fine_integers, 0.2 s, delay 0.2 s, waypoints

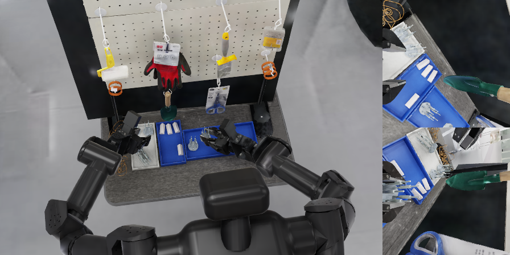R 532 -27 123, 60 66 -45, 74 -67 1, 30. L 549 212 154, 52 -48 -71, -68 -73 -1, 44. Camera -262 144 1761, 45 -6 -89, -14 -99 0
53191,-2733,12317,-21685,-9725,-13374,2987,54925,21168,15377,24880,-9792,10341,4357

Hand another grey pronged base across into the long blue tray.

53149,-2934,11625,-22445,-8771,-13598,0,56202,22454,14477,25476,-8829,10592,4406
